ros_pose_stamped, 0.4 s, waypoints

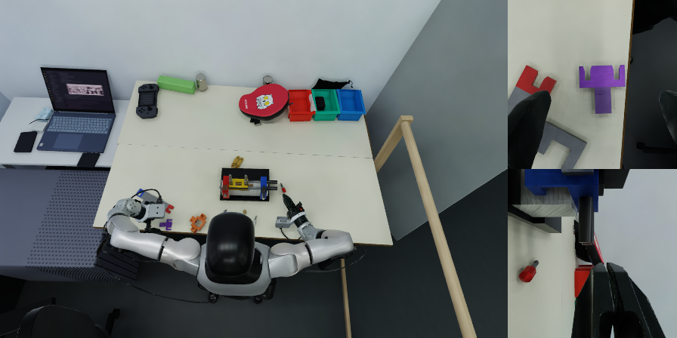R 284 -169 98, 86 51 -4, 4 1 100, 1. L 183 305 51, 3 -47 -88, -100 -5 -1, 79. Camera -155 -40 1126, 48 0 -88, 3 -100 2
right_pose: {position: {x: 0.2838, y: -0.1695, z: 0.0975}, orientation: {x: 0.360, y: 0.624, z: 0.605, w: 0.339}}
right_gripper: {position: 0.0012}
left_pose: {position: {x: 0.1826, y: 0.3053, z: 0.0514}, orientation: {x: 0.704, y: -0.668, z: 0.178, w: 0.163}}
left_gripper: {position: 0.0793}

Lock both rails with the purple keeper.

right_pose: {position: {x: 0.2840, y: -0.1696, z: 0.0975}, orientation: {x: 0.360, y: 0.624, z: 0.605, w: 0.340}}
right_gripper: {position: 0.0016}
left_pose: {position: {x: 0.1801, y: 0.3046, z: 0.0502}, orientation: {x: 0.706, y: -0.664, z: 0.178, w: 0.167}}
left_gripper: {position: 0.0801}
